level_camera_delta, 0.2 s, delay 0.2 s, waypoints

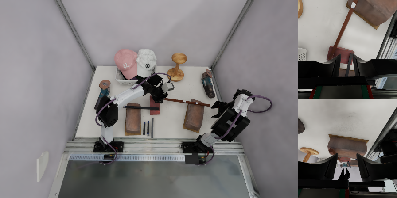R 437 836 385, -16 98 9, -17 6 -98, 65. L 76 814 479, 61 78 12, 27 -6 -96, 37. Camera 964, -1 86 51, 100 1 0

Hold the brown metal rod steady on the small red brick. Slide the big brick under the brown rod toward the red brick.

R486502490494506508501 L531493538505550489506
